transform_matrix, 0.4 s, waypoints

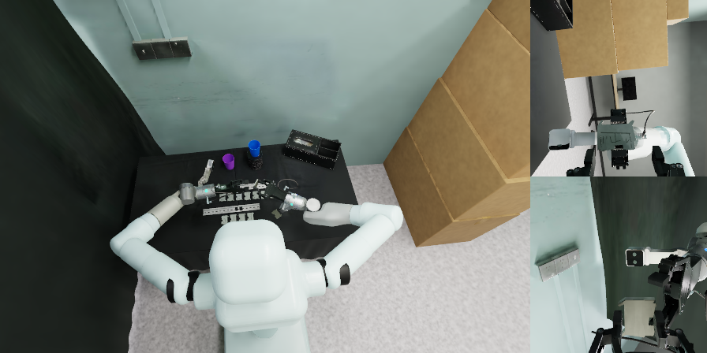R 440 -29 250, 50 87 7, -87 50 -2, 32. L 441 28 257, 9 -99 -6, -6 -6 100, 59. Camera -177 -25 1336, 52 -3 -85, -10 -100 -2
right matrix: 0.051 -0.867 0.496 0.440 0.057 0.498 0.865 -0.029 -0.997 -0.016 0.074 0.250; gripper: 0.032
left matrix: 0.994 -0.062 0.093 0.441 0.089 -0.061 -0.994 0.028 0.067 0.996 -0.055 0.257; gripper: 0.059

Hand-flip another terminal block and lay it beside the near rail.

right matrix: 0.053 -0.867 0.496 0.440 0.055 0.498 0.865 -0.029 -0.997 -0.018 0.074 0.249; gripper: 0.022
left matrix: 0.994 -0.073 0.080 0.448 0.073 -0.090 -0.993 -0.013 0.080 0.993 -0.084 0.248
